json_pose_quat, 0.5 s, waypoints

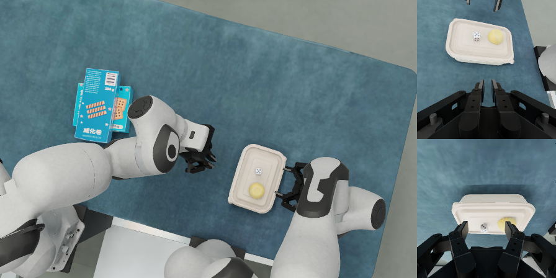R 288 -378 106, 6 55 -83, -100 8 -2, 62. L 290 -159 115, -22 -56 -80, -97 5 23, 13. Camera 253 -175 1400, 8 3 -100, 26 -97 -1
{"right": {"position": [0.288, -0.378, 0.106], "rotation": [0.219, -0.651, 0.702, 0.188], "gripper": 0.062}, "left": {"position": [0.290, -0.159, 0.115], "rotation": [0.290, 0.679, -0.663, 0.123], "gripper": 0.013}}

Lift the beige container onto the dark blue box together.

{"right": {"position": [0.272, -0.410, 0.103], "rotation": [0.213, -0.661, 0.689, 0.205]}, "left": {"position": [0.289, -0.189, 0.109], "rotation": [0.302, 0.683, -0.655, 0.119], "gripper": 0.008}}
